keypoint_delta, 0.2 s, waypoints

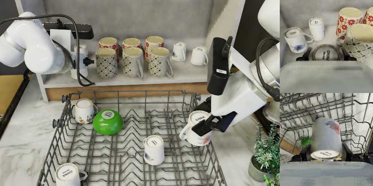R 147 395 424, -57 81 15, -24 1 -97, 58. L -220 430 773, 7 50 86, 100 0 -8, 58. Camera 601, 1 59 80, 100 -1 0

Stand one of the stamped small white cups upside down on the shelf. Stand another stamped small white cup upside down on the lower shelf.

R481511556517497510501498554 L500500500482499502518500499
